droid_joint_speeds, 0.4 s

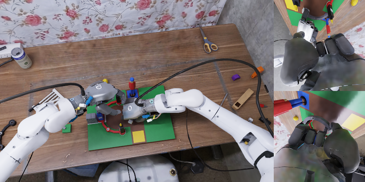R joints -21 -45 -50 -104 -55 41 26, 452 0 78, 23 -10 -97, -46 -89 -2, 10, tips -63 -155 222, -61 -173 224, -24 -140 128, -9 -151 127, 10 -155 115. L joints 23 69 49 -119 8 -14 -16, 458 44 228, -16 -34 -93, 88 -48 2, 30, tips -68 153 208, -66 192 208, -31 151 116, -11 156 108, 6 158 101. Camera 112 38 1037, 45 -8 -89, -17 -98 0

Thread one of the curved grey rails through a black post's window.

[0.02, 0.00, -0.01, 0.02, 0.00, 0.01, -0.01, 1.00, 0.000, 0.000, 0.000, 0.000, 0.000, 0.000, 0.000, 0.000, 0.000, 0.000, 0.000, 0.000, 0.000, 0.000, 0.000, 0.00, 0.00, 0.00, 0.00, 0.00, 0.00, 0.00, 0.66, 0.000, 0.000, 0.000, 0.000, 0.000, 0.000, 0.000, 0.000, 0.000, 0.000, 0.000, 0.000, 0.000, 0.000, 0.000]
